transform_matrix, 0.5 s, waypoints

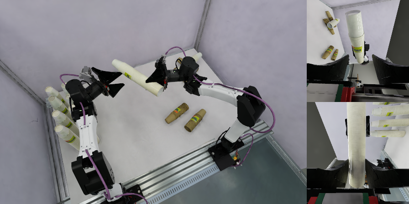R 342 3 368, 29 96 8, -3 9 -100, 46. L 410 109 378, 39 -92 1, -7 -1 100, 80. Camera -98 181 1002, 47 -22 -86, -43 -90 0
right matrix: 0.958 -0.033 0.285 0.342 -0.281 0.090 0.955 0.003 -0.058 -0.995 0.077 0.368; gripper: 0.046
left matrix: 0.916 -0.066 0.395 0.410 0.395 -0.015 -0.919 0.109 0.066 0.998 0.012 0.378; gripper: 0.080

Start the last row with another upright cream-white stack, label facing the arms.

right matrix: 0.961 -0.001 0.275 0.334 -0.274 0.090 0.957 0.004 -0.026 -0.996 0.087 0.373; gripper: 0.032
left matrix: 0.927 -0.049 0.372 0.407 0.371 -0.014 -0.928 0.106 0.050 0.999 0.005 0.380
